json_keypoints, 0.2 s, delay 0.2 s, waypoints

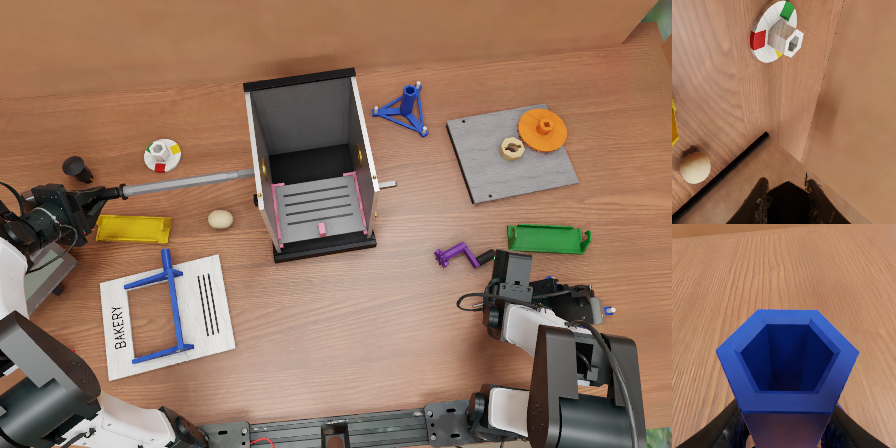R 165 -447 62, -3 -91 -42, -100 7 -7, 28. L 426 378 160, 68 -46 -58, 67 6 74, 18. Camera 54 -9 947, 34 -2 -94, -9 -100 -1
{"right": {"points": [169.1, -337.9, 111.8, 189.6, -448.5, 63.3, 141.3, -445.2, 59.7]}, "left": {"points": [345.1, 432.8, 229.7, 438.9, 379.3, 174.1, 413.3, 377.1, 146.0]}}

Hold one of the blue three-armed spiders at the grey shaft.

{"right": {"points": [182.4, -315.7, 123.3, 206.6, -423.7, 75.8, 187.1, -424.1, 71.2]}, "left": {"points": [344.9, 433.3, 228.4, 432.9, 379.3, 166.5, 419.5, 378.3, 151.6]}}
